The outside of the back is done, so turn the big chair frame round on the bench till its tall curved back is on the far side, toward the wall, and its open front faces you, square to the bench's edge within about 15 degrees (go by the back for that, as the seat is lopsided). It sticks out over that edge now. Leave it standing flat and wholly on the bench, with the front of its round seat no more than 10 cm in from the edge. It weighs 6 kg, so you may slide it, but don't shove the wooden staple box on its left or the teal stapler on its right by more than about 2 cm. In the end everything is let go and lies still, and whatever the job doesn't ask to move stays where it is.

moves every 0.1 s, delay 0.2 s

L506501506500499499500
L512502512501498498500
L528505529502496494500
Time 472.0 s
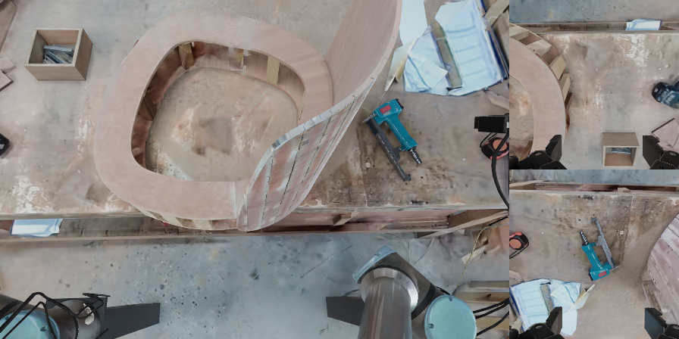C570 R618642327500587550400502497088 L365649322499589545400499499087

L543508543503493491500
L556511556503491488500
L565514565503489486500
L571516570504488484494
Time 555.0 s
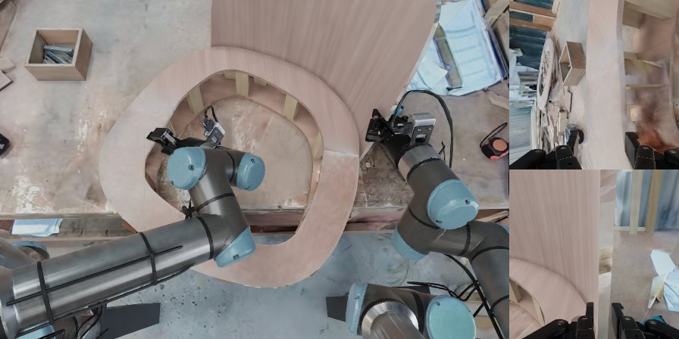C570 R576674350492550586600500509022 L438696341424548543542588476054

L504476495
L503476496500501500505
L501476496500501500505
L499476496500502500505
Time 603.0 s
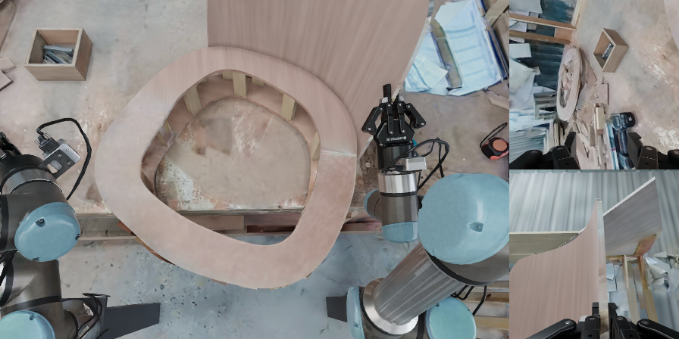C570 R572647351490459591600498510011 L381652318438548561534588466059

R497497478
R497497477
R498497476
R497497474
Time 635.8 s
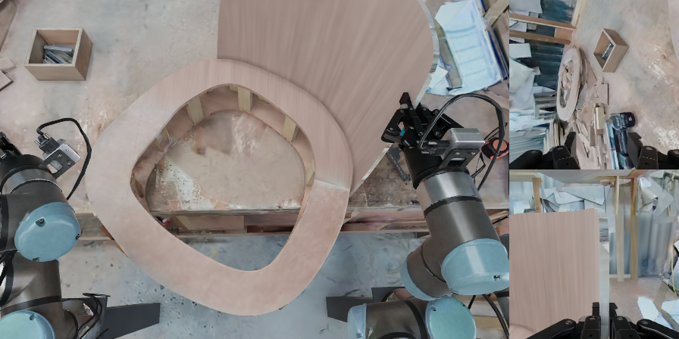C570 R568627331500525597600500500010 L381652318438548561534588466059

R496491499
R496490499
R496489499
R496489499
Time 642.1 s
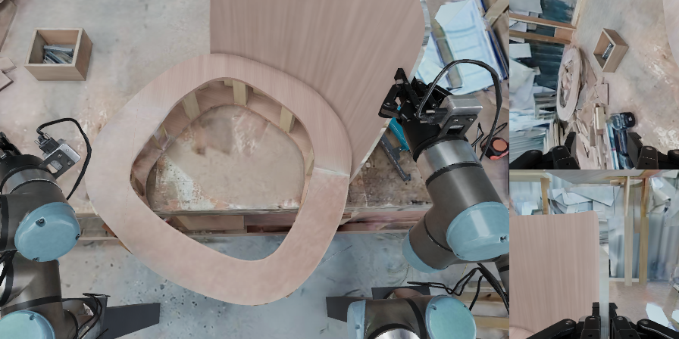C570 R566624341495525597600498505010 L381652318438548561534588466059

R500492503
R500492503
R499492502
R499492501
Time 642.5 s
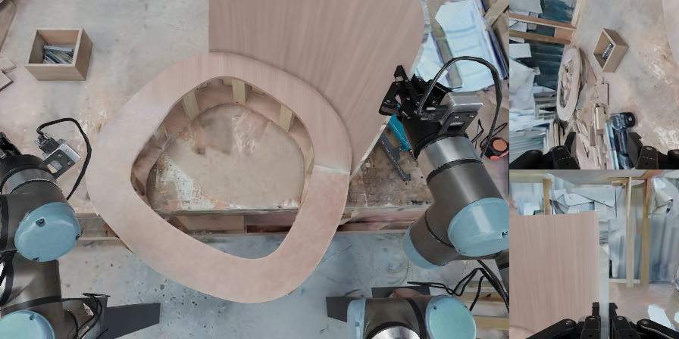C570 R566623343494525597600498506010 L381652318438548561534588466059

R499491500
R499492499
R499492499
R499492499
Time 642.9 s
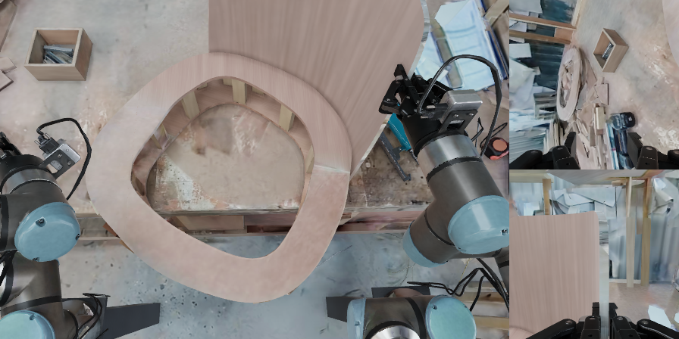C570 R566624344494525597600498507010 L381652318438548561534588466059

R499492499
R499492499
R499492499
R499492499
R499492499
R499492499
R499492498
R499492498
R499492498
R499492499
R498491499
R498491500
R498491500
R498491501
R498492502502499500490
R498492503
R498492504
R498492505502498500490
R498492505
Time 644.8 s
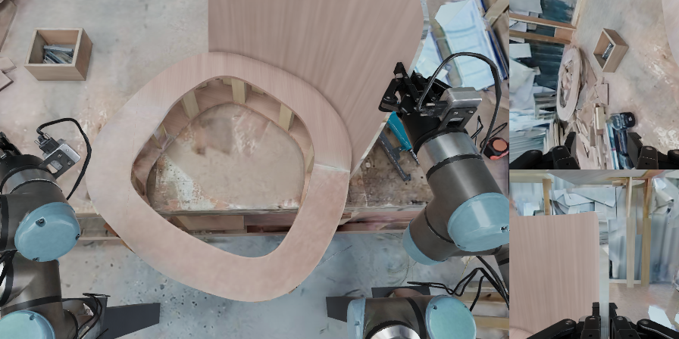C570 R566623344494525597600498507010 L381652318438548561534588466059

R498492505
R498492505
R498492505502498500490
R499492505
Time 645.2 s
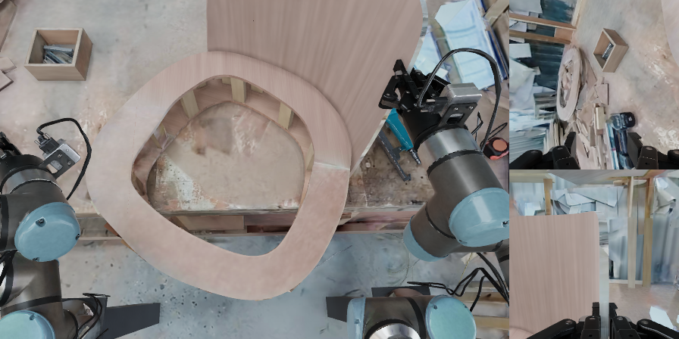C570 R566623346493525597600498508010 L381652318438548561534588466059

R499492505
R499492505
R499492504
R498492504502498500490
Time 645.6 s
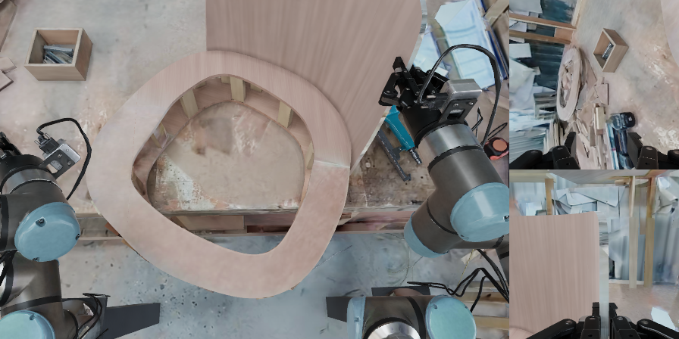C570 R566623347492525596600498509010 L381652318438548561534588466059

R498492505
R498492505
R498492505
R498492505
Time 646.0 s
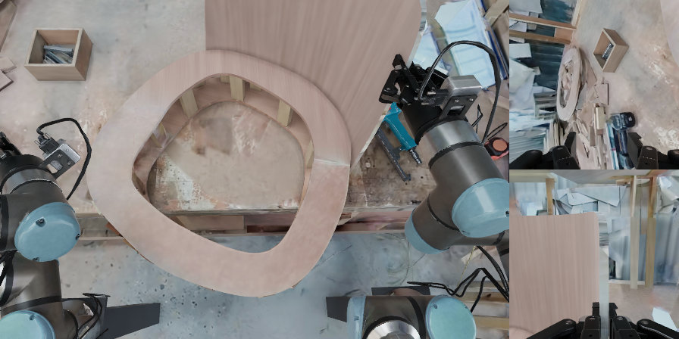C570 R566623349491525596600498509010 L381652318438548561534588466059

R498492505
R500500500500500500490
R500500500
R500499494
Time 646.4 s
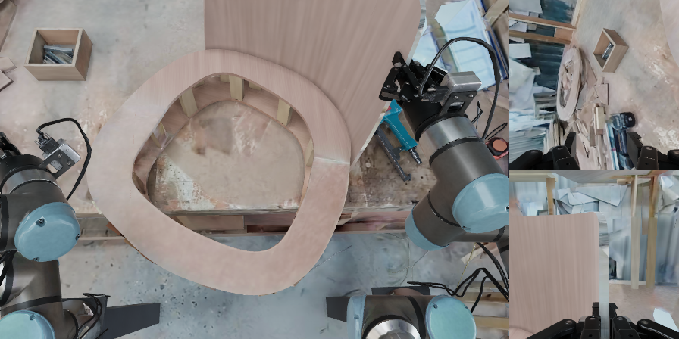C570 R566623350491525596599499510010 L381652318438548561534588466059

R500499489
R500498484
R499497480
R498496475
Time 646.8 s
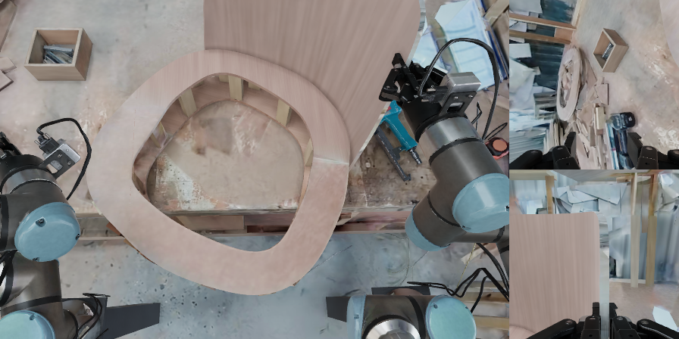C570 R566624350491526596600499510010 L381652318438548561534588466059

R497494470
R498493471
R498494474
R498495475
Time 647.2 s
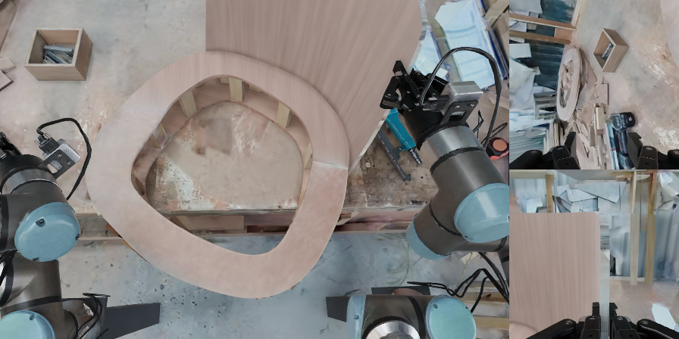C570 R566625347491527596600499509010 L381652318438548561534588466059

R499495476
R498495471
R499495472
R499496479
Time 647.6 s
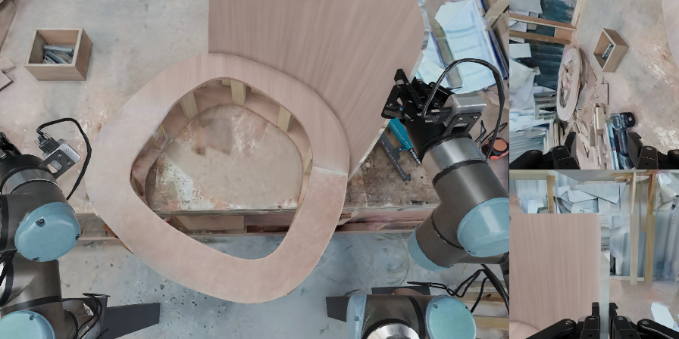C570 R566625341491527596600499510011 L381652318438548561534588466059

R499496486
R499496492
R499496495
R499496497
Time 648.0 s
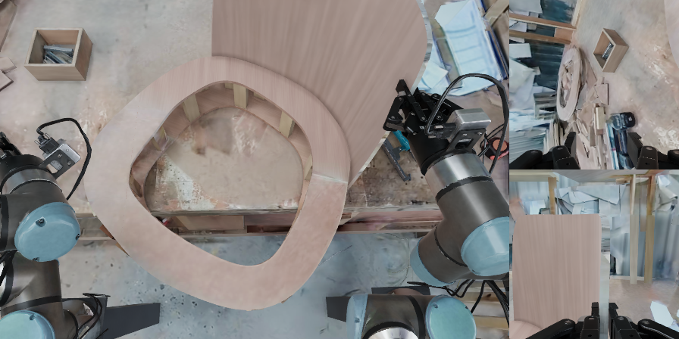C570 R566625336491526596600499510012 L381652318438548561534588466059

R499496498
R499496498
R499496498
R499496498501500500525
R499496498501500500525
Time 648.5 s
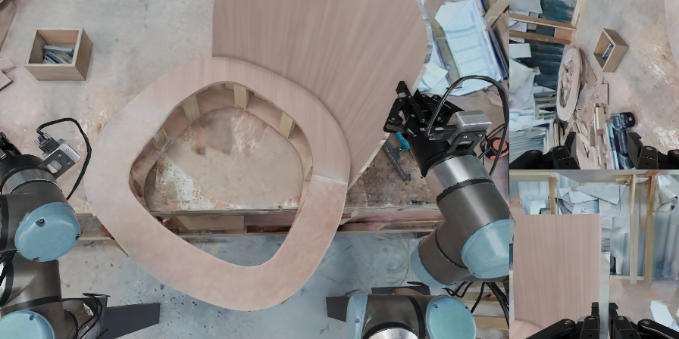C570 R566625335491526596600499510012 L381652318438548561534588466059

R499496498501500500525
R499496498501500500525
R500499499501500500518
hold
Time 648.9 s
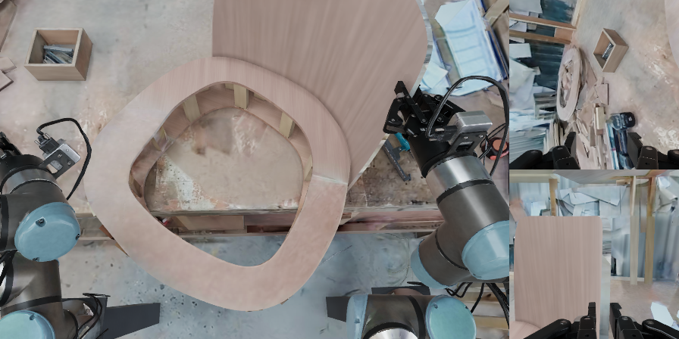C570 R566624335491526596599499510026 L381652318438548561534588466059

hold
hold
hold
hold
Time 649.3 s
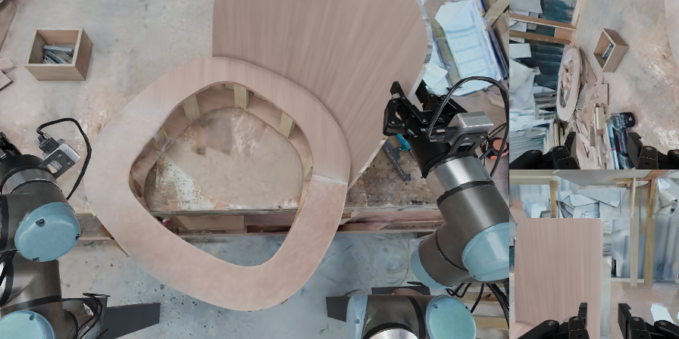C570 R566623335491525596599499510037 L381652318438548561534588466059

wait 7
R500500501500501500492
R501500502500503500492
R502500503500505501487
R502500503500506501487
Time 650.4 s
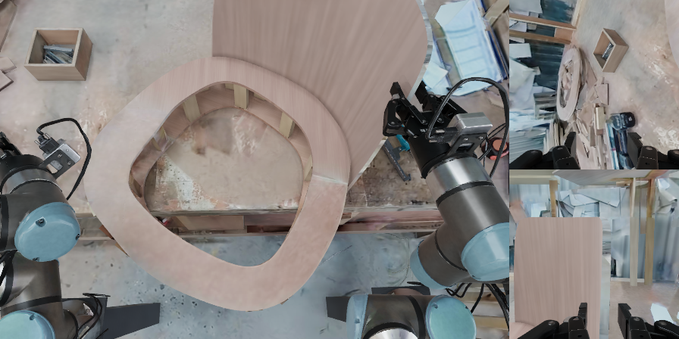C570 R566624335491525596599499510037 L381652318438548561534588466059

R502500503500506501493
R501500502500505501495
R501499501501503501492
R500499501501502501494
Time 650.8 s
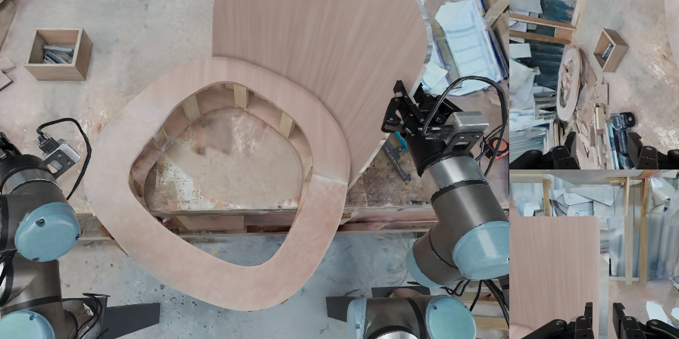C570 R566624336495525597600499506025 L381652318438548561534588466059

R500499500501501501494
R500499500500500500494
hold
hold
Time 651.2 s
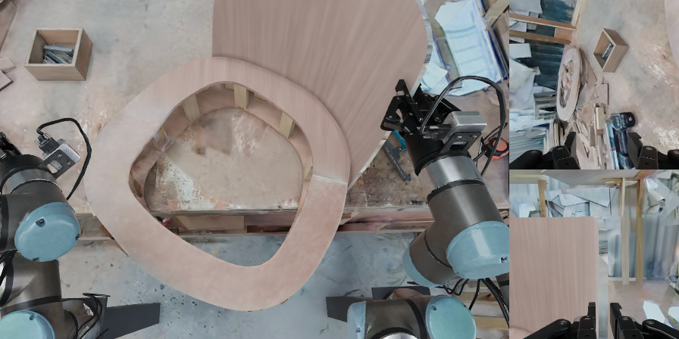C570 R567624336497525597600500503019 L381652318438548561534588466059

hold
hold
hold
hold
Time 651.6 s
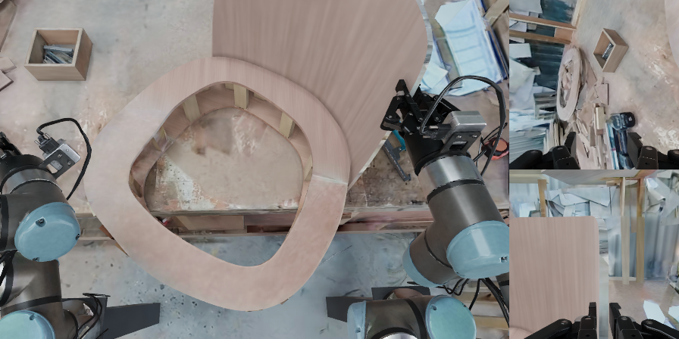C570 R567624336497525597600500503017 L381652318438548561534588466059

hold
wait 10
R500500500500500500494
R500500500500500500494
R500500500500500500494
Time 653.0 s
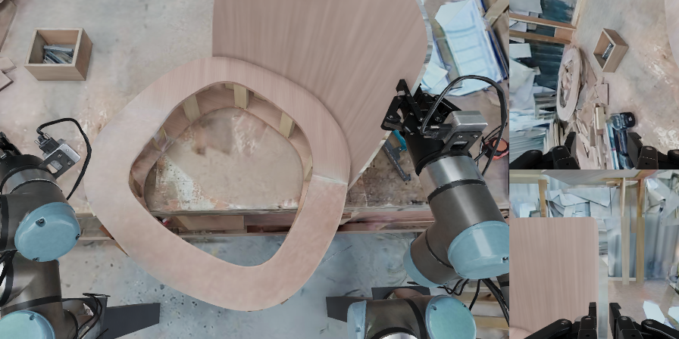C570 R567624336497525597600499503017 L381652318438548561534588466059

hold
hold
hold
hold
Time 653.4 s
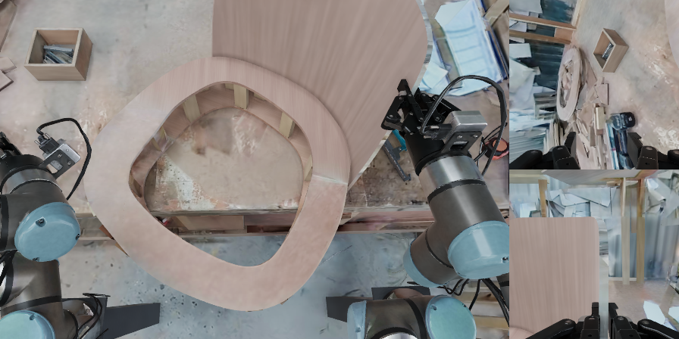C570 R567624336497525597600499504011 L381652318438548561534588466059

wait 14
R500500500500500500488
R500500500500500500488
R500500500500500500488
hold
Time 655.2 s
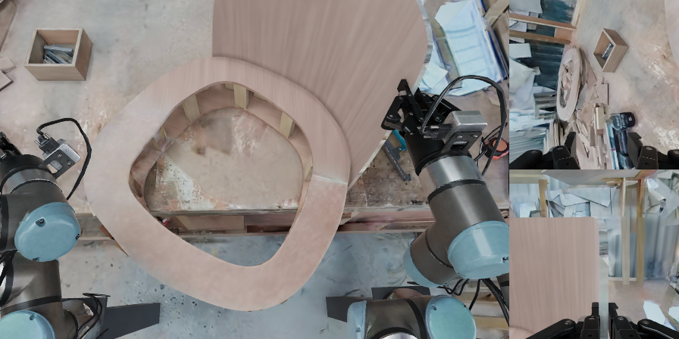C570 R567624336497525597600499504012 L381652318438548561534588466059

R501500500500501500490
R501500500500501500490
R501500501500501500490
hold
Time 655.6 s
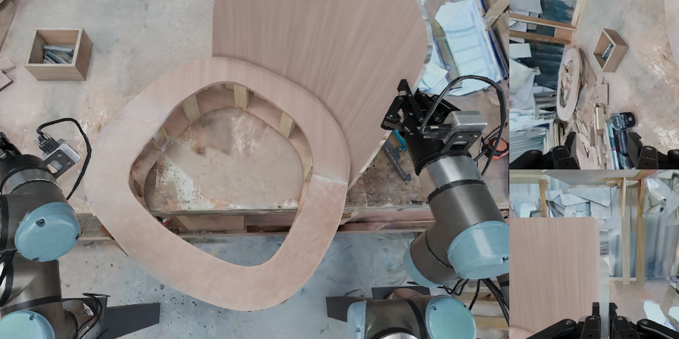C570 R566624336497525597600499504010 L381652318438548561534588466059

hold
hold
hold
hold
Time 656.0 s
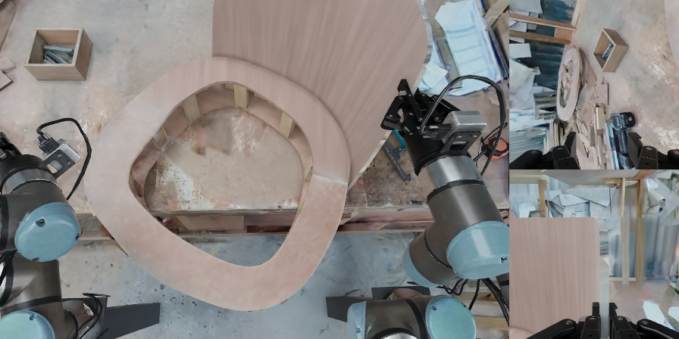C570 R566624336497525597600500503010 L381652318438548561534588466059

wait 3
R500499500
R499498500
R499497500501500500490
R498496499
R498495499
R497494499
R497493499
R497493499502499501490
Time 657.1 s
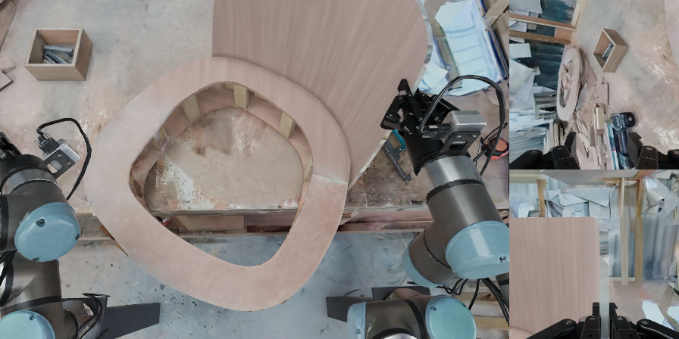C570 R567624336498525597600499503010 L381652318438548561534588466059

R496491499
R495490499502498500490
R494488499
R493487500
R492486501
R492487502
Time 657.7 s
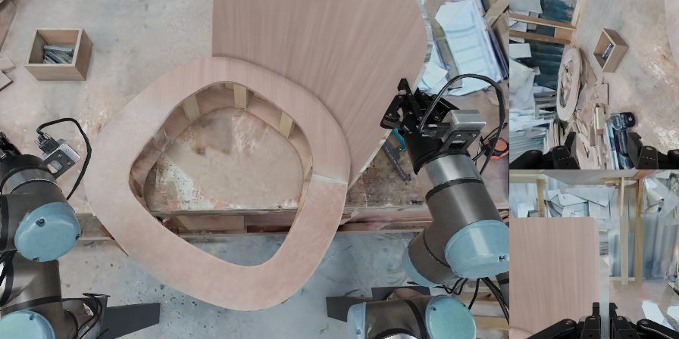C570 R566624336498525597600499502010 L381652318438548561534588466059

R494488506501498499490
R495490510501497500490
R496491515501496500490
R497492519501495500490
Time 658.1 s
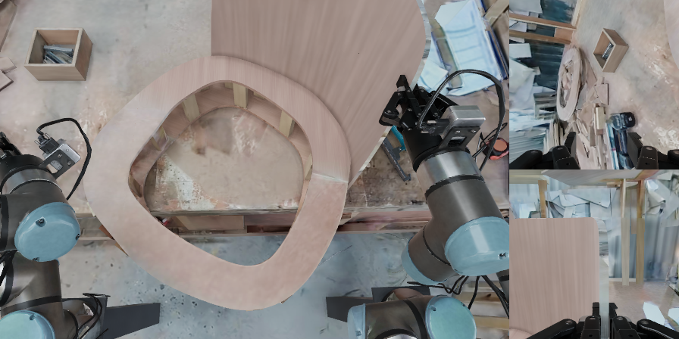C570 R565622337497525597600499503010 L381652318438548561534588466059

R497492522502495500490
R497492523502495500490
R500500500500500500490
R500500500
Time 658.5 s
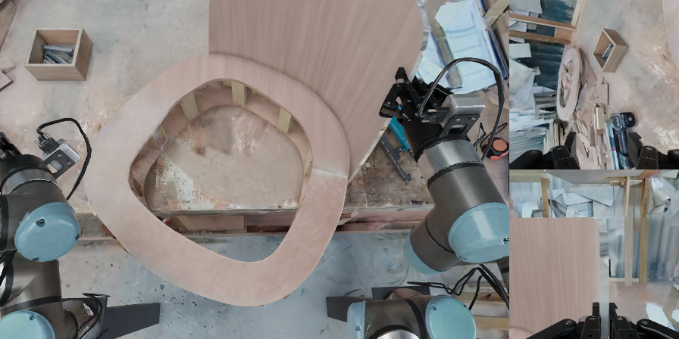C570 R565622341496526597600499505010 L381652318438548561534588466059

R499497500
R499497495
R498496490
R498496484
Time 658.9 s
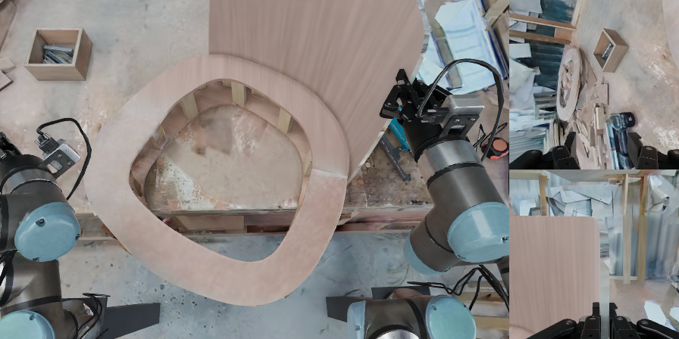C570 R566623341496527596600499504010 L381652318438548561534588466059

R497495481
R498495479
R497496478
R497496477
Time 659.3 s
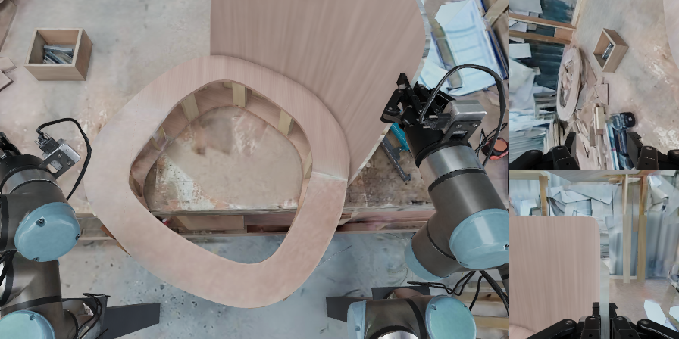C570 R566623339496527596600499504010 L381652318438548561534588466059

R497496477
R497496477
R497497477
R497497477
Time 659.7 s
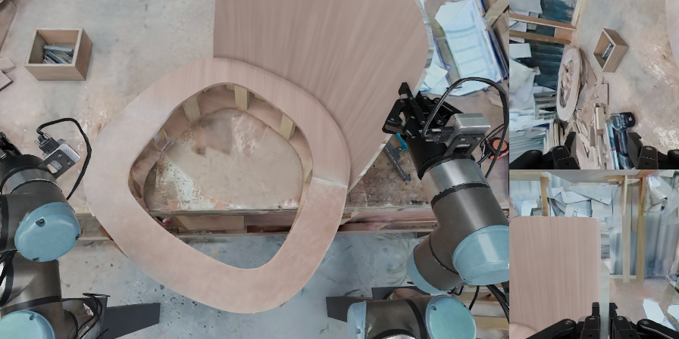C570 R566623333496527596600499504011 L381652318438548561534588466059

R497497483
R497497488
R497497492
R497497495
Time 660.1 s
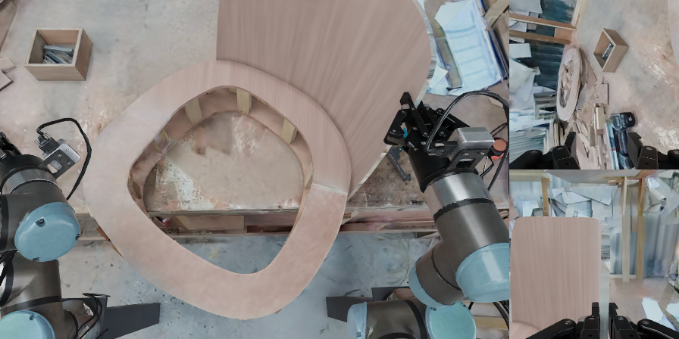C570 R566623328496526596600499504011 L381652318438548561534588466059

R497497497
R497497498
R497497498
R497497498
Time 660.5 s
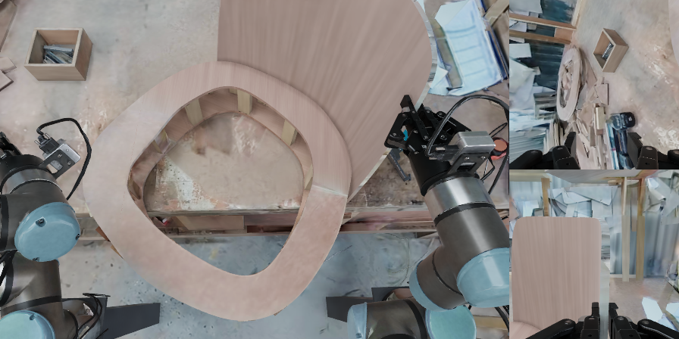C570 R566623327496526596600499504012 L381652318438548561534588466059

R497497498501499500540
R497497498501499500540
R497497498501499500540
R497497499501499500540
R498499499500500500534
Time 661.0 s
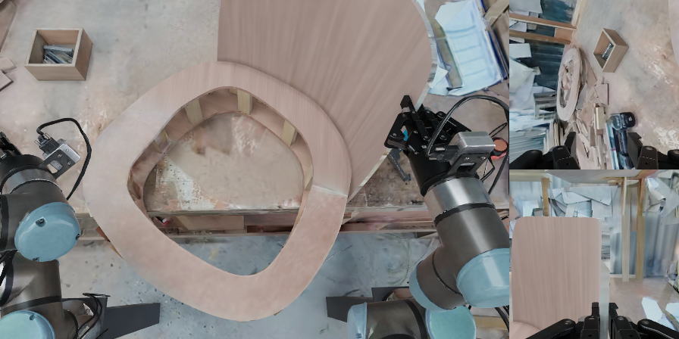C570 R566623327496526596600498504015 L381652318438548561534588466059

R499499500500500500520
R499499500500500500506
hold
hold
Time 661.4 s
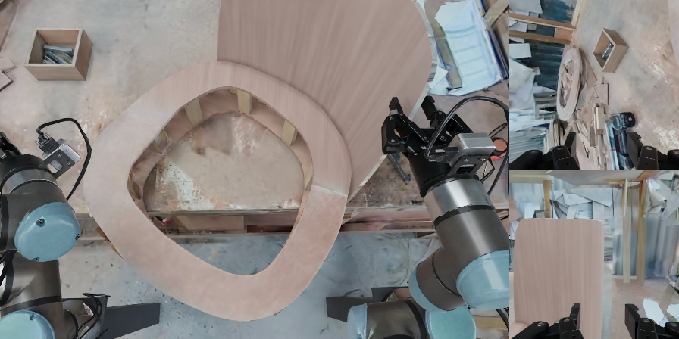C570 R565622327496526597600498505052 L381652318438548561534588466059

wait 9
R500504499498500500500 L505500496500499499500
R500507499497499500500 L510501493499498498500
R499518497493499499500 L524502482498496495495
R499526496490498498500 L537503473497494492495
R499538493485497496507 L552505461496492489491
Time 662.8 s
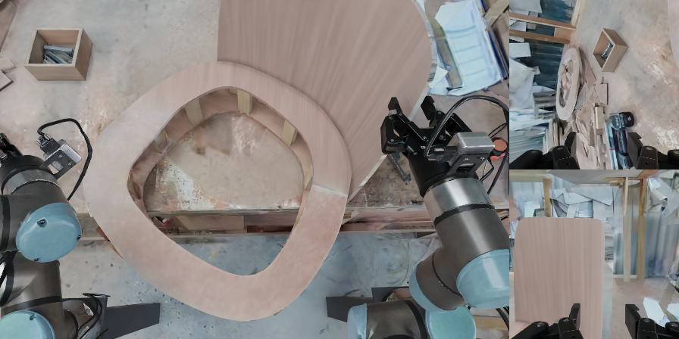C570 R565623327496527596600499505052 L382652317437549561535587466059

R500548490482496494507 L563506452495490487491
R500554487479495492509 L571508445495489485490
R501558484478494491509 L575510441495488484491
R501560481477493490500 L578512439495488484490
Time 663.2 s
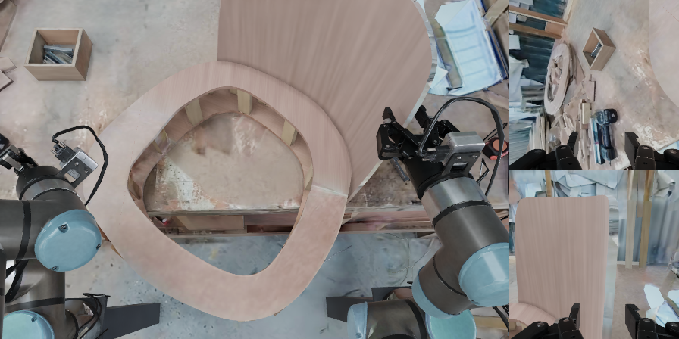C570 R565631325494537593600497507055 L393653309438556555544583466053

R501560479477492489500 L579513438494488484491
R500561477477490488500 L579515438494488484490
R500561475476489487500 L579516438494488484491
R499560472476488487494 L579518438494488484490
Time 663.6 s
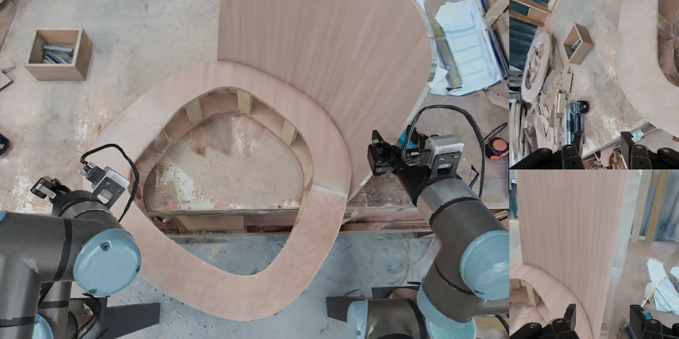C570 R565645321493554584599491514061 L411656295441566547558575467044

R499560470476487487494 L579519438494488483491
R498559468477485486490 L579521438494488483489
R498558467477484486490 L578523438494487483491
R497557465477483486489 L578525439494487483489
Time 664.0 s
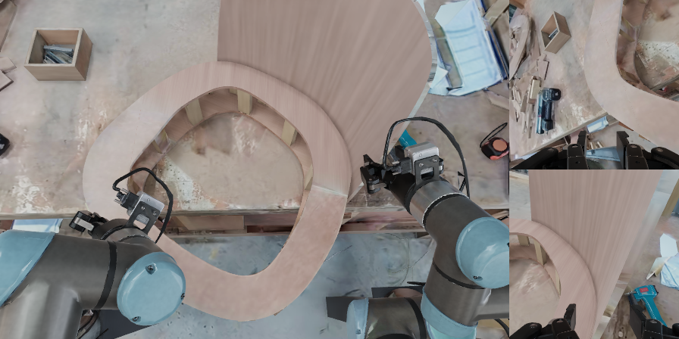C570 R565659315493570571595484526059 L430660280447576537571564470035

R495557464477482486491 L578527439494487483490
R494556463476481487484 L577529440493487482489
R493555462476480487485 L577532441493487482490
R492554462476479488477 L576535442493486481488
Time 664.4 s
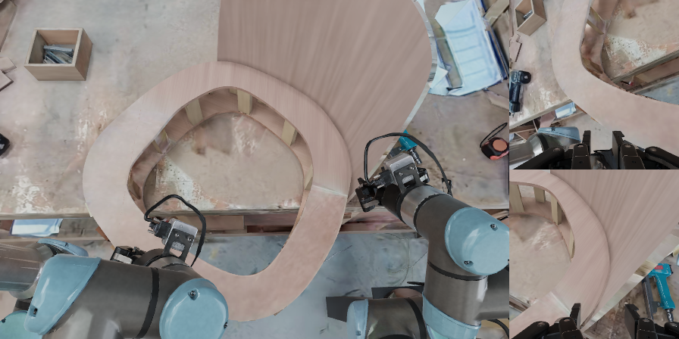C570 R564673307493583555589480542049 L448666265455585528582552475025

R491553461477478488478 L575538442493486481489
R490553461477477489473 L573543444493485480487
R489552461477477490475 L572547445493485480488
R488552460478477491475 L569553448492484479487
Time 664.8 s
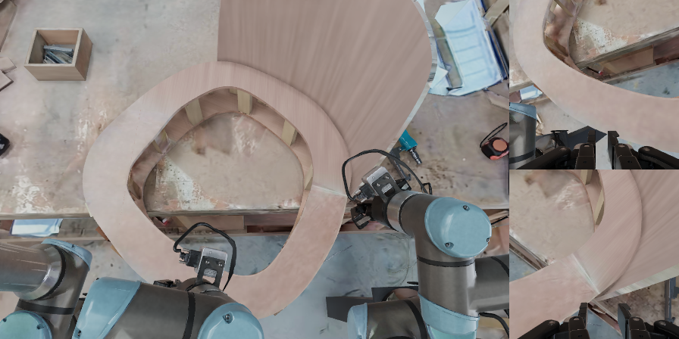C570 R562684300494592539580481558036 L464673253465591520590539482017

R487551458478477491478 L567558451492483478488
R487551458480478492485 L561565457491483477493
R488551459482479493488 L556570462491482476495
R491548464485483495500 L545571471493486481500
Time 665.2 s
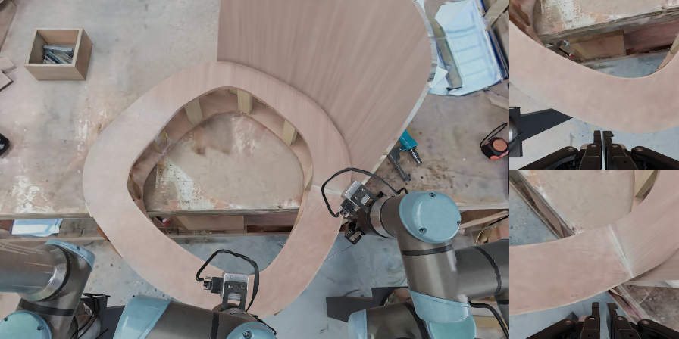C570 R560696291496598520566488574011 L481685240479597510597522492005

R494546470488486496500 L535571479495490486500
R497539477491490498500 L524564487497494492500
R498533484494493498500 L515557493498497496500
R499525490496496499500 L508544497
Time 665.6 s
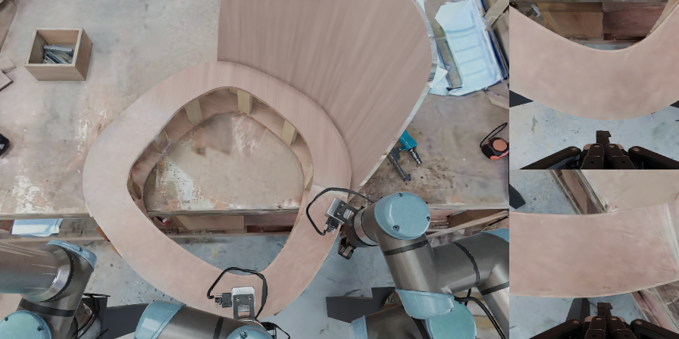C570 R557709281499600504552497586000 L495703230497600501600503505000

R499519493498498499500 L504533500
R499512496 L502521501
R500508497 L501513501
R500504498 L500507501
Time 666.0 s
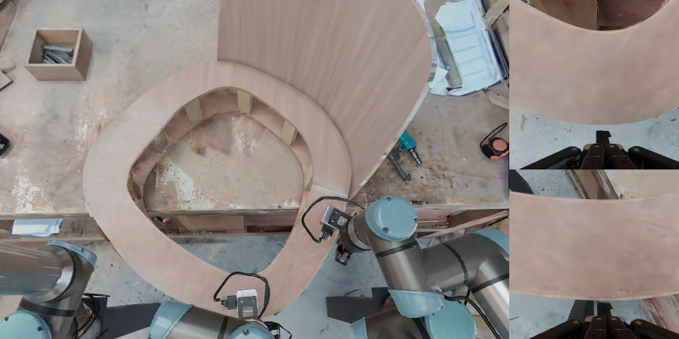C570 R556716278500600500548500588000 L498715229500600500600500507000

R500503499 L500504500
L500502500
hold
hold
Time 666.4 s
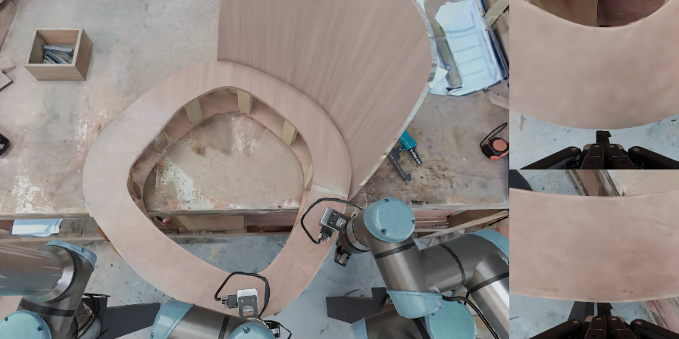C570 R556717278500600500548500588000 L498717229500600500600500507000

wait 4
R499499501 L499500501
R498499501 L499500502
R497499502 L499500504
R496499502 L500500505
R496499503 L500499505
R496499503 L500499504
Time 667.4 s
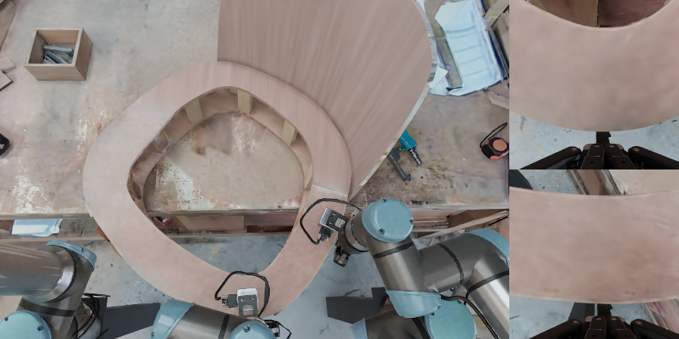C570 R556718277500600500548500588000 L498718230499600500600501507000

R497499503 L500499504
R497498502 L500499503
R497498502 L500498503
R497498502 L500498502
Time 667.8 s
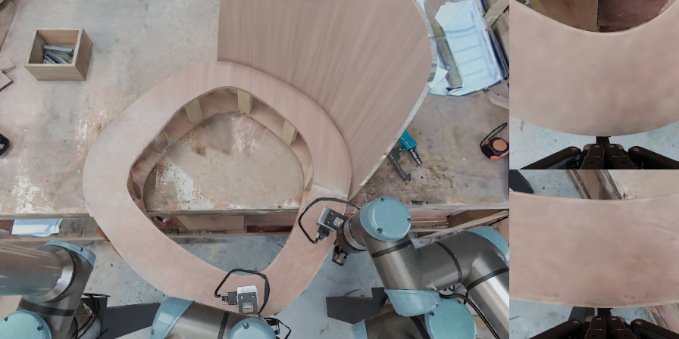C570 R555718278500600500548500588000 L498718231499600500600501507000

R498498502 L500498503
R498497502 L500498503
R498497502 L500498504
R498497502 L500497504
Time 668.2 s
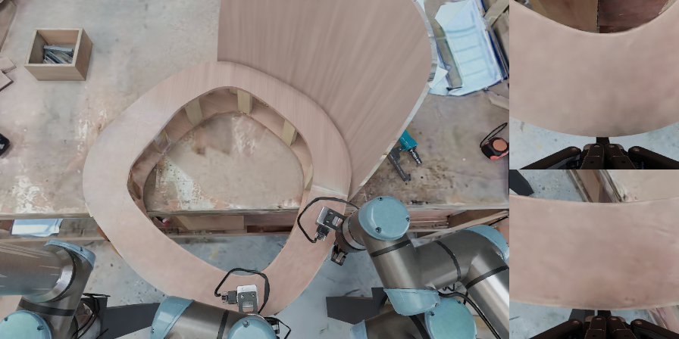C570 R554717278500600500548500588000 L498717231499600499600501507000

R498498502 L500497505
R498498502 L500497505
R498498503 L500497506
R499498503 L500497506
